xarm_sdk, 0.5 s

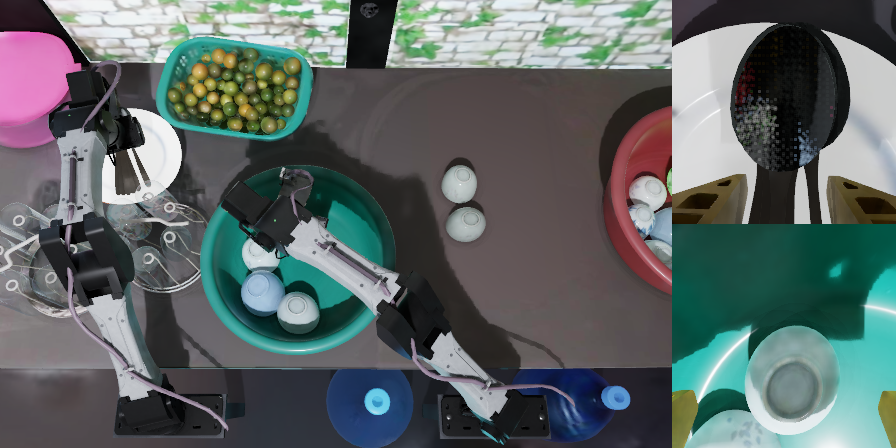R 373 84 86, 43 -6 -90, -27 -96 -7, 93. L 557 450 78, 37 13 -92, 31 -95 -1, 40. Camera 26 -8 1084, 32 0 -95, 0 -100 0
right.set_servo_cartesian([372.5, 84.3, 85.8, -175.6, -25.5, -17.5])
right.set_gripper_position(840)
left.set_servo_cartesian([557.3, 449.7, 77.6, -179.2, -23.4, 17.7])
left.set_gripper_position(359)

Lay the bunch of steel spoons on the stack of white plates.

right.set_servo_cartesian([372.7, 84.2, 85.9, -175.6, -25.6, -17.5])
right.set_gripper_position(850)
left.set_servo_cartesian([555.8, 448.7, 54.3, -179.1, -21.9, 17.7])
left.set_gripper_position(0)
